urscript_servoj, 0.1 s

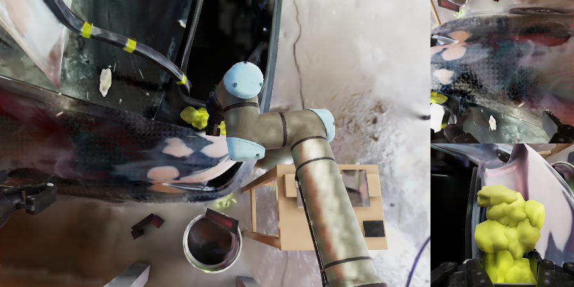R joints 103 -62 81 -113 -79 -78, 625 36 1112, 2 19 -98, -100 -4 -2, 56. L joints 72 -127 112 -104 -82 -15, 375 358 1380, 50 0 -87, -1 100 -1, 87. Camera 339 38 2003, 23 -3 -97, 12 -99 6
servoj([1.8039, -1.0887, 1.4170, -1.9768, -1.3861, -1.3572]) # right
rq_move(93) # right
servoj([1.2639, -2.2178, 1.9497, -1.8165, -1.4340, -0.2691]) # left
rq_move(1) # left

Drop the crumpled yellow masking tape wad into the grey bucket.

servoj([1.7966, -1.1123, 1.3811, -1.9137, -1.3856, -1.3646]) # right
rq_move(211) # right
